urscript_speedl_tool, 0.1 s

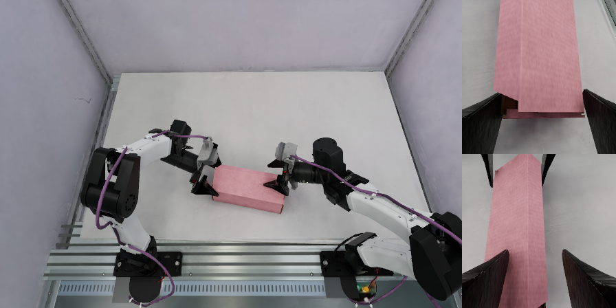R 80 813 395, -91 32 26, 25 -7 97, 58. L -69 868 403, 88 39 -25, -23 -10 -97, 84. Camera 946, -3 87 50, 100 4 0

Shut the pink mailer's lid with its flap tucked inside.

speedl(in_tool([0.001, -0.003, 0.001, 0.00, 0.00, 0.00]), a=5) # right
rq_move(81) # right
speedl(in_tool([0.000, 0.000, 0.000, 0.00, 0.00, 0.00]), a=5) # left
rq_move(0) # left
